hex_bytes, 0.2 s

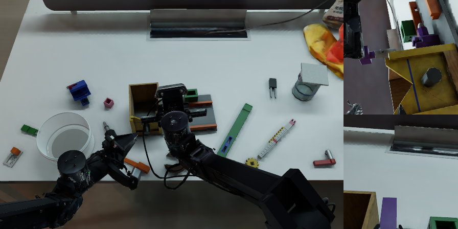R -9 705 476, -15 25 96, 99 3 15, 12. L -108 727 359, 66 19 73, -16 98 -11, 25. Camera 852, 0 86 51, 100 0 0

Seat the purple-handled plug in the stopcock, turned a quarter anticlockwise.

7988057EF7E381A7DBFFF80F83C7C97E082589DB6A
